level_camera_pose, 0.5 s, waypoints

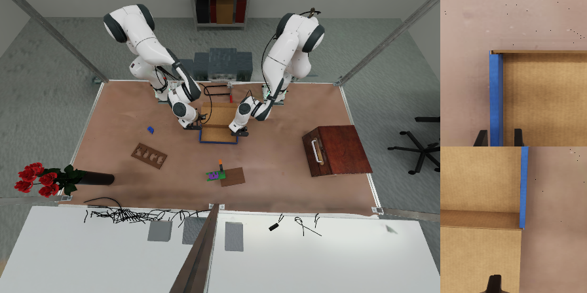R -166 869 506, 11 92 37, -99 10 6, 0. L 128 980 440, -2 100 0, -100 -2 3, 26. Camera 1063, -1 95 31, 100 1 0
R458717376511592537401510506000 L532745360498600500400498503026

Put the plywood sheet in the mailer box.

R446716371504599513400503505000 L534738361500600500400500503026
